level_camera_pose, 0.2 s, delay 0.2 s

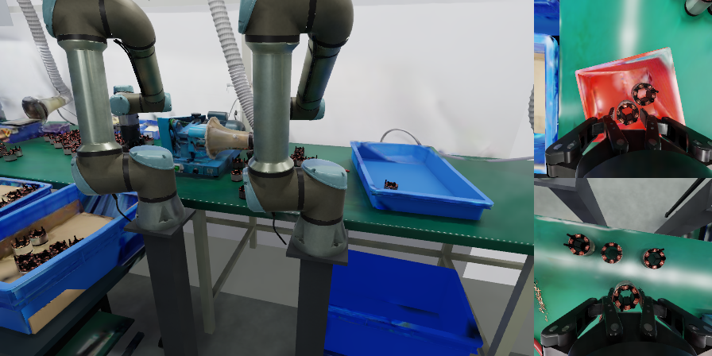R -5 455 1092, 0 100 0, -99 0 12, 50. L -572 471 1268, 0 100 0, 18 0 98, 55. Camera 519, 0 40 92, 100 0 0
R499614523500600500401500512050 L357618567500600500518500598055

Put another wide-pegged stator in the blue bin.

R499608523500600500401500512036 L357605567500600500518500598055
